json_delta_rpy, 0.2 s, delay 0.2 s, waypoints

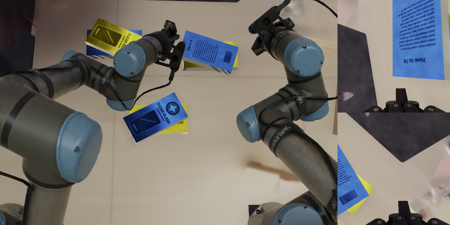R 535 -339 226, 64 1 -77, 53 -74 42, 0. L 583 -95 88, 56 -46 -68, -68 22 -70, 0. Camera 1 -1 1236, 28 -6 -96, -1 -100 6

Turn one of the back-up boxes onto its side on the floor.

{"right": {"position": {"x": 1.0, "y": 24.0, "z": -87.0}, "rotation": {"roll": -12.3, "pitch": -2.3, "yaw": 14.9}}, "left": {"position": {"x": -0.1, "y": 0.0, "z": -0.2}, "rotation": {"roll": 0.0, "pitch": -0.1, "yaw": -0.2}}}
